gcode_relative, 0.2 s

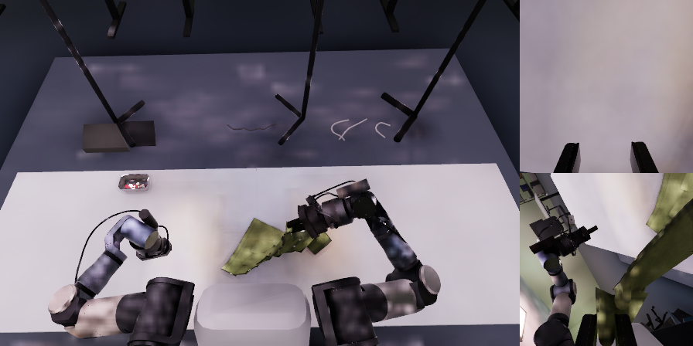R 272 -118 356, -11 87 -48, -38 -48 -79, 12. L 254 376 139, 0 0 -100, 21 -98 0, 39. Camera -122 -25 1336, 53 1 -85, -1 -100 -1

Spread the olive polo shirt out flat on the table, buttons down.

T1 G91 G1 X18.5 Y32.3 Z27.4 A2.3 B2.7 C-1.1 S0.0
T2 G91 G1 X0.0 Y0.0 Z0.0 A0.0 B0.0 C0.0 S39.1
